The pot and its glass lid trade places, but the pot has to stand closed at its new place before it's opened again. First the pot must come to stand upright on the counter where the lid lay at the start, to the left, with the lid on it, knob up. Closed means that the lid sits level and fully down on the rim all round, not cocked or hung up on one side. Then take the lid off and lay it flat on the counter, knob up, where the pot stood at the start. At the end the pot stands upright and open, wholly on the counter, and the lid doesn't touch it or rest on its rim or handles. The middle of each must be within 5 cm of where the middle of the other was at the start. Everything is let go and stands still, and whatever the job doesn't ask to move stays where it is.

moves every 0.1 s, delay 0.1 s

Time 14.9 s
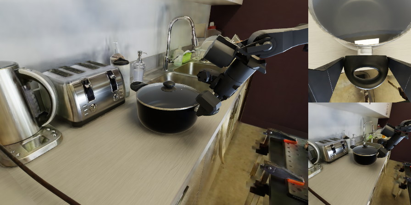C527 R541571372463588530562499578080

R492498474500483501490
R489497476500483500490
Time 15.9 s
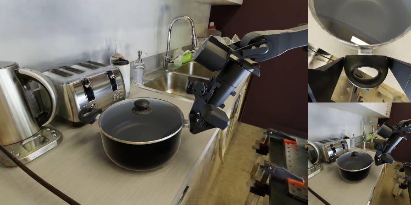C527 R526571352453588504509500600080

R488504491499492501490
R493502495499496500490
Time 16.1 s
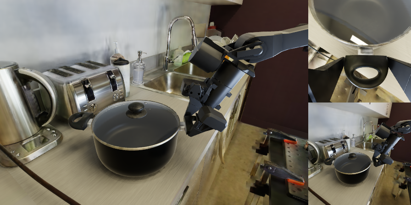C527 R523571351452588501502500600080

R497501497
R500502498
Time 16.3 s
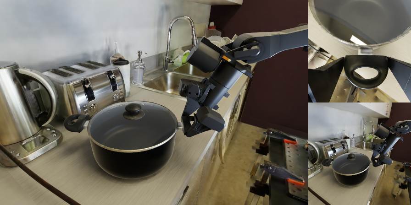C527 R522571350452587500500500600080

R501502497
R501502497
